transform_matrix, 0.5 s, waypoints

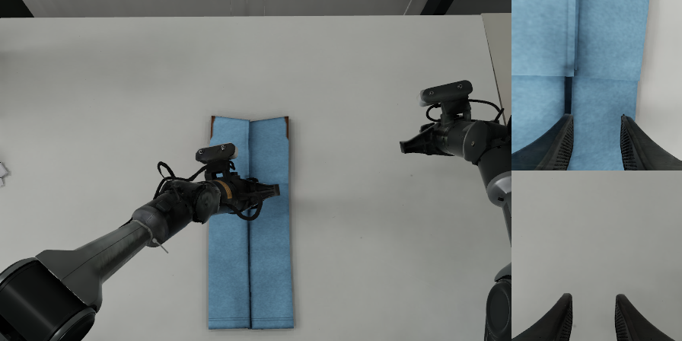R 427 -349 131, 47 -1 -88, 19 -97 12, 29. L 331 -10 62, 30 -42 -86, 0 -90 44, 34. Camera 86 -18 891, 33 0 -94, 0 -100 0
right matrix: 0.860 0.193 0.472 0.427 0.227 -0.974 -0.014 -0.349 0.457 0.119 -0.881 0.131; gripper: 0.029
left matrix: 0.953 -0.004 0.303 0.331 0.130 -0.898 -0.420 -0.010 0.274 0.439 -0.855 0.062; gripper: 0.034

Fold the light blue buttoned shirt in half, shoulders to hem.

right matrix: 0.411 0.855 0.315 0.501 0.824 -0.497 0.274 -0.223 0.391 0.147 -0.909 0.102; gripper: 0.021
left matrix: 0.840 -0.477 0.256 0.386 -0.338 -0.831 -0.441 -0.008 0.424 0.285 -0.860 0.095; gripper: 0.025
